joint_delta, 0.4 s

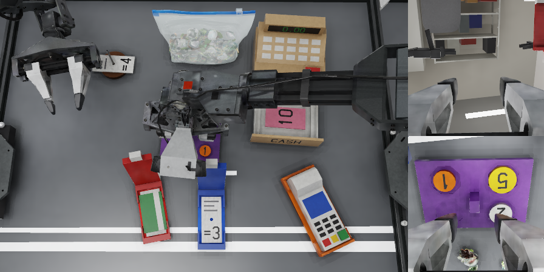R joints -10 36 -12 0 68 -94, 73 21 59, 0 0 -100, 8 100 0, 34. L joints 60 27 29 -43 107 -24, 104 244 131, -97 -19 -16, 19 -98 -1, 39. Camera -158 -16 826, 28 1 -96, 0 -100 -1

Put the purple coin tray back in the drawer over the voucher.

R500527524500450498499 L500500500500500500501
